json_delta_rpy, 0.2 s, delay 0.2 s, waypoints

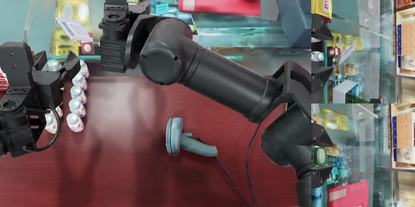R 650 42 263, 82 -2 -58, -2 -100 0, 39. L 518 209 230, 82 0 -57, 0 -100 0, 56. Camera 149 2 868, 37 -3 -93, -1 -100 2

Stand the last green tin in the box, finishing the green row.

{"right": {"position": {"x": 8.8, "y": 9.9, "z": 0.8}, "rotation": {"roll": 0.0, "pitch": -0.3, "yaw": -0.1}, "grip": 0.27}, "left": {"position": {"x": 0.3, "y": 0.8, "z": 0.3}, "rotation": {"roll": -0.1, "pitch": -0.6, "yaw": -0.4}}}
